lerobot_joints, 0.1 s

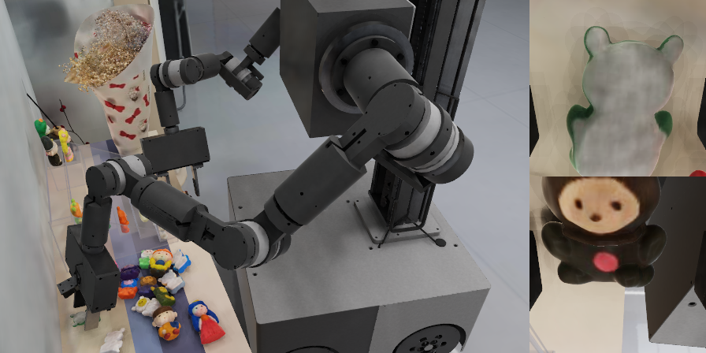R joints 134 -96 37 76 49 -89 -43, 414 -66 25, -8 40 -91, -98 -21 -1, 56. L joints -131 -92 145 -64 -15 87 -73, 625 267 29, 27 13 -95, 41 -91 0, 56. Torso joints 240. Base. Head 0 55. Camera 388 913 829, -14 -77 -62, -98 18 0
{"right_j1.pos": 134.1, "right_j2.pos": -96.5, "right_j3.pos": 37.0, "right_j4.pos": 75.7, "right_j5.pos": 48.9, "right_j6.pos": -89.2, "right_j7.pos": -43.2, "right_grip.pos": 66, "left_j1.pos": -131.1, "left_j2.pos": -92.0, "left_j3.pos": 144.8, "left_j4.pos": -63.7, "left_j5.pos": -14.7, "left_j6.pos": 86.5, "left_j7.pos": -73.0, "left_grip.pos": 65, "t1.pos": 240.0, "forward.pos": 0.0, "left.pos": 0.0, "turn_left.pos": 0.0, "pan.pos": 0.0, "tilt.pos": 54.9}

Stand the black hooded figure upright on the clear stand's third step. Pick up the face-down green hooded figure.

{"right_j1.pos": 134.5, "right_j2.pos": -96.0, "right_j3.pos": 36.0, "right_j4.pos": 75.5, "right_j5.pos": 49.5, "right_j6.pos": -88.2, "right_j7.pos": -42.9, "right_grip.pos": 65, "left_j1.pos": -131.0, "left_j2.pos": -92.1, "left_j3.pos": 144.9, "left_j4.pos": -63.4, "left_j5.pos": -14.5, "left_j6.pos": 86.1, "left_j7.pos": -73.0, "left_grip.pos": 65, "t1.pos": 240.0, "forward.pos": 0.0, "left.pos": 0.0, "turn_left.pos": 0.0, "pan.pos": 0.0, "tilt.pos": 54.8}
